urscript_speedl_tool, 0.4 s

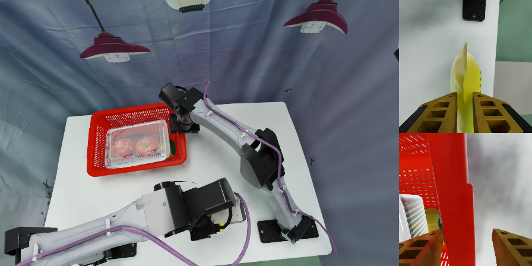R -75 718 341, -18 98 11, 98 17 9, 48. L 28 599 21, 38 92 -9, 14 -15 -98, 12. Camera 803, -1 91 42, 100 1 0

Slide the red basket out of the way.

speedl(in_tool([-0.004, 0.095, -0.094, 0.08, 0.14, 0.15]), a=5) # right
rq_move(98) # right
speedl(in_tool([0.006, -0.001, 0.004, 0.01, 0.00, 0.00]), a=5) # left
rq_move(255) # left
